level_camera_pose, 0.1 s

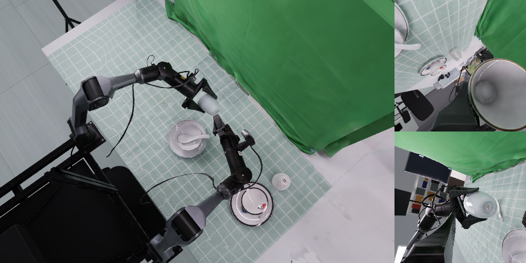R 91 1062 320, -27 20 94, 41 91 -8, 98. L 40 1098 415, 80 40 -45, 60 -60 53, 70. Camera 1318, 0 97 26, 100 0 0
R523765330473520594541591492098 L510775354580540455560440553070

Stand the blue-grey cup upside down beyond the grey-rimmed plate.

R520763330471519594546589497098 L511770351582531451557442558030
